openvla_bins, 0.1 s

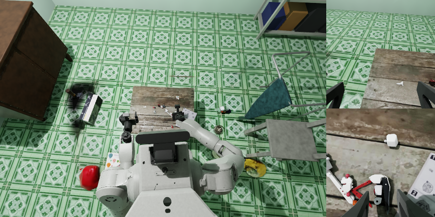R 126 50 1423, -4 -21 98, 99 -10 2, 35. L -255 37 1196, -4 -76 65, 100 -5 0, 89. Camera 1391, -1 -34 -94

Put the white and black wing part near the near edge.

128 129 132 128 128 127 103 128 128 128 128 128 128 252
